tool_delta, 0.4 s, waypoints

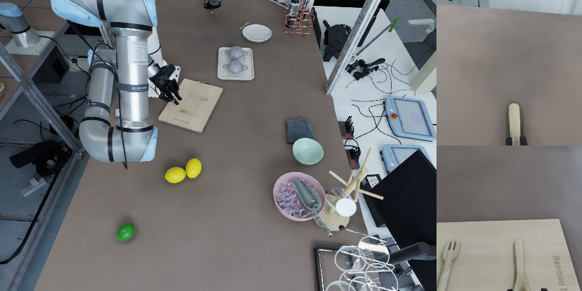R -194 911 905, 55 81 -22, -37 0 -93, 32. L -45 981 1944, -14 70 70, 98 0 19, 10. Camera 1003, 1 82 57, 100 -1 0

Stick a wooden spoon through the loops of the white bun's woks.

R500500500500500500501 L455494369503485542490
